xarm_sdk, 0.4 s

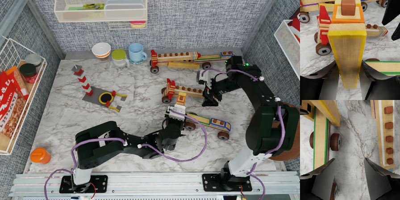R 341 -235 137, 14 67 -73, 98 -22 -1, 53. L 283 -116 131, 94 -34 -5, -33 -94 5, 32. Camera -117 3 859, 54 1 -84, -1 -100 -2
right.set_servo_cartesian([341.1, -235.1, 137.2, -179.5, -42.9, 77.0])
right.set_gripper_position(530)
left.set_servo_cartesian([283.3, -115.6, 131.1, 131.5, -86.0, 28.9])
left.set_gripper_position(316)

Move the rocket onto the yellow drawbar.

right.set_servo_cartesian([402.4, -236.1, 126.1, -178.6, -45.1, 85.5])
right.set_gripper_position(535)
left.set_servo_cartesian([281.2, -118.3, 122.5, 148.3, -85.9, 11.6])
left.set_gripper_position(0)
